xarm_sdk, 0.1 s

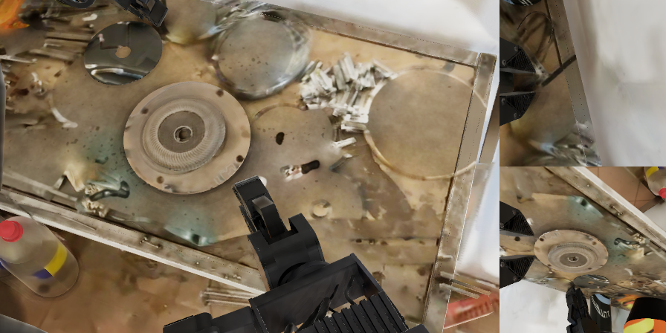R 285 -77 98, 61 53 -59, 44 39 81, 23. L 549 173 20, 36 -8 -93, -24 -97 -1, 24. Camera 66 -184 700, 38 18 -91, 32 -94 -5
right.set_servo_cartesian([284.9, -77.0, 97.5, 126.3, 0.1, 131.2])
right.set_gripper_position(193)
left.set_servo_cartesian([548.9, 172.9, 19.6, -179.2, -21.8, -14.2])
left.set_gripper_position(196)

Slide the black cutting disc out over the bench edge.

right.set_servo_cartesian([284.7, -77.0, 97.4, 126.4, 0.1, 131.2])
right.set_gripper_position(201)
left.set_servo_cartesian([549.2, 173.1, 12.7, -179.0, -21.9, -14.2])
left.set_gripper_position(188)
